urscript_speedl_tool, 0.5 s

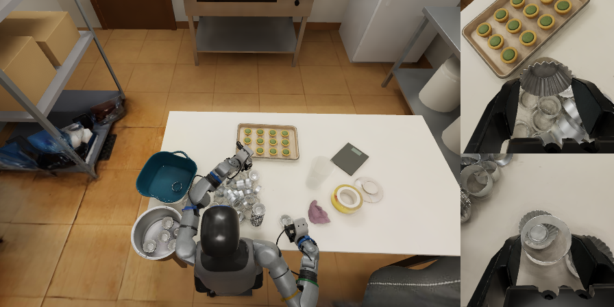R 253 1074 344, -23 56 80, 96 -1 28, 48. L 66 965 606, 48 65 59, 68 15 -72, 51. Camera 1123, -1 83 56, 100 1 0

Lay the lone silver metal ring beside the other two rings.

speedl(in_tool([-0.057, -0.019, -0.038, 0.00, 0.01, 0.01]), a=5) # right
rq_move(140) # right
speedl(in_tool([0.000, 0.000, 0.000, 0.00, 0.00, 0.00]), a=5) # left
rq_move(110) # left
